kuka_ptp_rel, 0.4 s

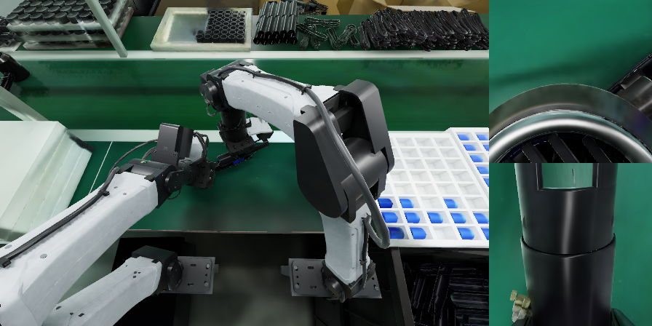R joints 37 121 100 -70 0 101, 319 43 82, -2 -1 -100, -89 -45 2, 34. L joints -11 68 31 -24 -1 -1, 266 153 65, 48 -8 -87, -17 -99 0, 74. Camera 26 9 574, 46 2 -89, 2 -100 -2

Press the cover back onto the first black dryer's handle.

R: PTP_REL {A1 0.01, A2 0.12, A3 -1.99, A4 1.87, A5 0.17, A6 -0.09}
R: GRIP(26.9)
L: GRIP(32.8)
